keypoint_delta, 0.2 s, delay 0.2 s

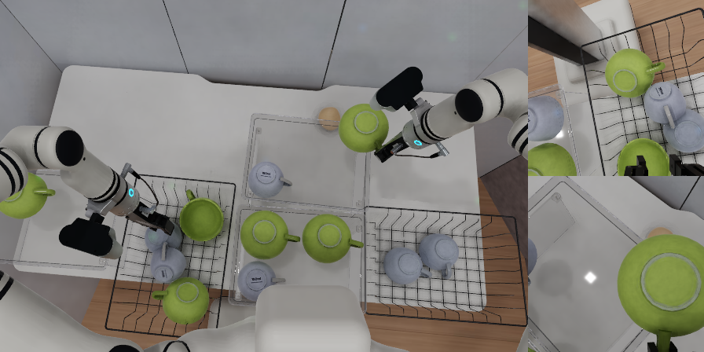R 257 806 300, -14 98 12, 77 3 64, 12. L -209 801 134, 24 96 -16, -92 28 28, 31. Camera 1032, 0 96 29, 100 0 0

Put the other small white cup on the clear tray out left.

R488493520515502492487500485 L500521520466494465481503477
